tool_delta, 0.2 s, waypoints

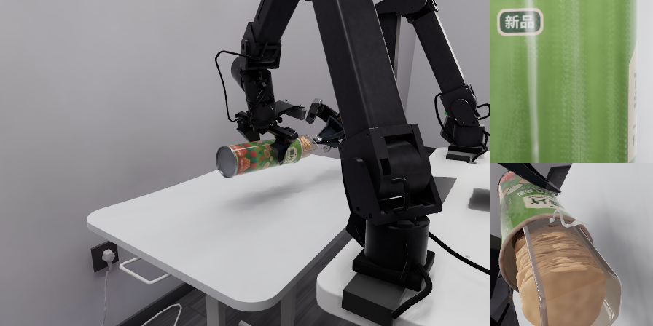R 182 215 867, -80 22 -56, -16 82 55, 3. L 53 224 771, 17 93 33, 64 15 -76, 69. Camera 326, 0 30 95, 100 0 0

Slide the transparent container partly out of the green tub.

R498500495501499500497 L500499500500500500488
